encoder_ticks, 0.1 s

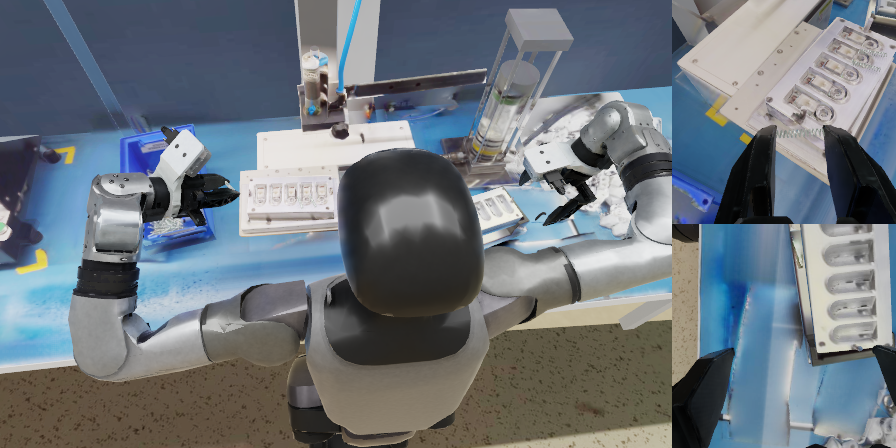R joints -90 -102 88 17 37 -20 92, 214 -287 154, -6 30 -95, 99 16 -1, 81. L joints 18 83 60 -19 -58 50 -69, 224 213 216, 48 -67 -57, -82 -57 -2, 25. Camera -185 74 740, 54 -3 -84, -6 -100 0
1022,889,3047,2237,2468,1820,3089,81,2254,2997,2730,1838,1394,2622,1267,25

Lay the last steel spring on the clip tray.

1022,889,3047,2237,2468,1820,3089,81,2224,3100,2642,1850,1339,2556,1258,23
